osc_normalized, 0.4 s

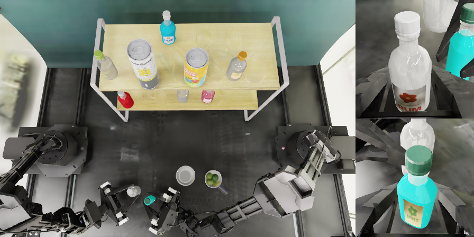R -182 116 49, 42 84 -35, 90 -44 1, 32. L -153 172 52, 52 -84 -14, -85 -53 2, 36. Camera -117 -4 894, 27 2 -96, 0 -100 -2

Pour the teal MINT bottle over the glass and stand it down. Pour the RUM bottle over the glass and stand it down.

[0.005, 0.000, 0.000, 0.000, 0.000, 0.000, 1.00, 0.002, 0.002, -0.001, 0.010, 0.007, -0.011, 0.99]
